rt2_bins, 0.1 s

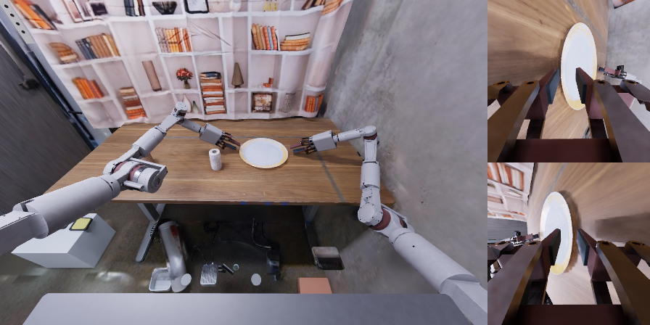R 805 -262 46, 36 75 -55, -5 -58 -82, 25. L 830 44 46, 15 -81 -57, -6 -58 81, 26. Base. Head 0 42. Camera 110 2 568, 75 0 -66, 0 -100 0

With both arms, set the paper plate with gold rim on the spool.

0 128 129 127 128 128 128 174 129 128 128 128 128 129 174 128 128 128 128 128
